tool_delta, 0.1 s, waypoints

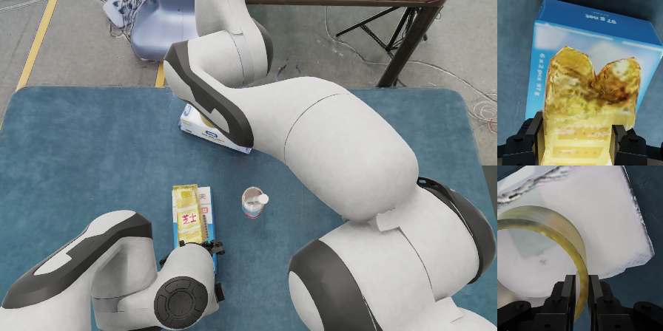R -57 708 444, -3 100 -9, 71 -5 -70, 9. L -124 781 118, -10 93 35, -95 1 -30, 39. Camera 883, 0 92 39, 100 0 0

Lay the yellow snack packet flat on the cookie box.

R500500499501499499531 L500501499500500500540
